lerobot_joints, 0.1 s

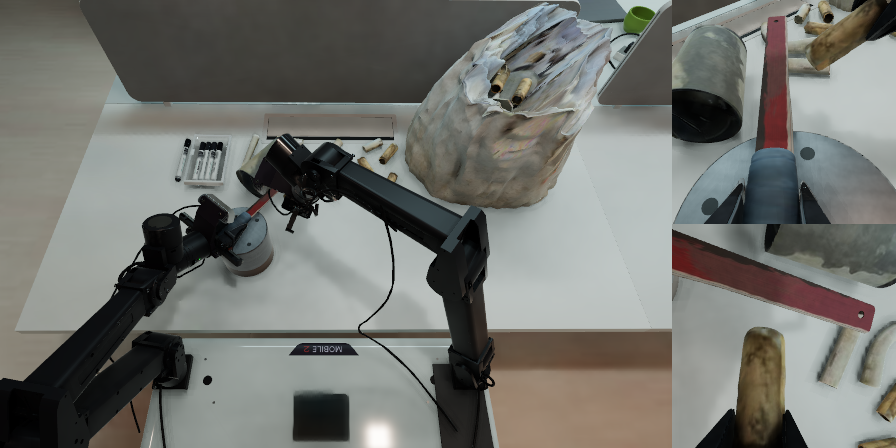R joints 52 113 109 -59 14 -21, 330 46 163, 42 19 -89, 87 -38 33, 23. L joints -10 49 21 2 25 16, 280 182 134, 72 -56 -41, -63 -78 -4, 26. Camera -158 -18 879, 51 -1 -86, 0 -100 1
{"right_j1.pos": 52.4, "right_j2.pos": 113.1, "right_j3.pos": 108.6, "right_j4.pos": -58.9, "right_j5.pos": 13.6, "right_j6.pos": -21.5, "right_grip.pos": 26, "left_j1.pos": -9.7, "left_j2.pos": 48.7, "left_j3.pos": 20.6, "left_j4.pos": 2.4, "left_j5.pos": 25.1, "left_j6.pos": 15.9, "left_grip.pos": 29}

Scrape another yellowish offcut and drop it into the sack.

{"right_j1.pos": 52.4, "right_j2.pos": 110.6, "right_j3.pos": 101.9, "right_j4.pos": -54.0, "right_j5.pos": 13.9, "right_j6.pos": -21.6, "right_grip.pos": 0, "left_j1.pos": -9.8, "left_j2.pos": 48.9, "left_j3.pos": 20.0, "left_j4.pos": 0.7, "left_j5.pos": 25.9, "left_j6.pos": 15.9, "left_grip.pos": 0}
